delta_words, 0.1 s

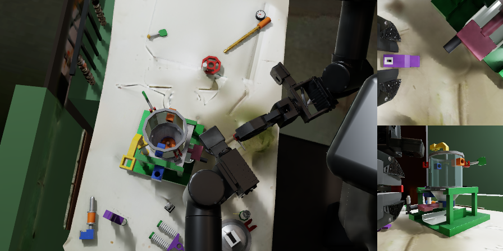R 132 1004 284, -90 2 -44, 2 100 1, 11. L 107 1091 158, 0 100 -1, 85 0 53, 28. Camera 1105, 0 96 30, 100 0 0

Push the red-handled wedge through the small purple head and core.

R right 0 tipaway 0 close 11 L right 0 tipaway 0 close 22
